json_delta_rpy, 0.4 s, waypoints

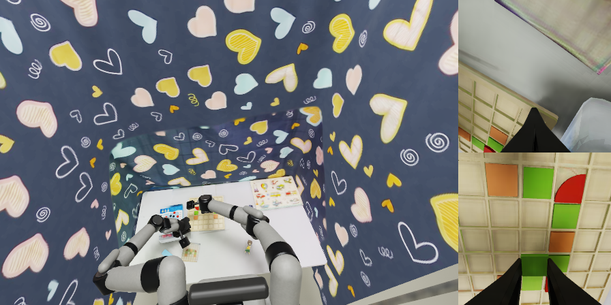R 500 94 38, 8 4 -100, 100 4 9, 23. L 398 198 18, 15 -36 -92, -28 88 -39, 0. Camera -87 -1 1164, 67 -4 -74, -8 -100 -1

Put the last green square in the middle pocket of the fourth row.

{"right": {"position": {"x": 0.0, "y": 12.0, "z": -5.3}, "rotation": {"roll": 0.5, "pitch": -0.2, "yaw": -2.9}, "grip": 0.21}, "left": {"position": {"x": -2.7, "y": 0.1, "z": -3.0}, "rotation": {"roll": 0.3, "pitch": 0.5, "yaw": 0.0}}}
